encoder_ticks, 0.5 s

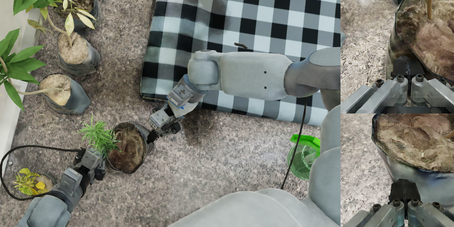R joints -23 55 -57 63 20 18 -48, 322 -32 74, -22 72 -66, 96 28 -2, 0. L joints 46 -42 42 -86 -32 1 5, 368 72 79, 42 -62 -66, -85 -53 -3, 0. Camera 115 4 1329, 20 -10 -97, -47 -88 0
1784,2674,1403,2763,2274,2252,1497,0,2571,1570,2528,1074,1685,2057,2106,0

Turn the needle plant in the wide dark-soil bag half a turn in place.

1784,2676,1409,2765,2275,2266,1495,0,2559,1560,2540,1074,1692,2050,2142,0
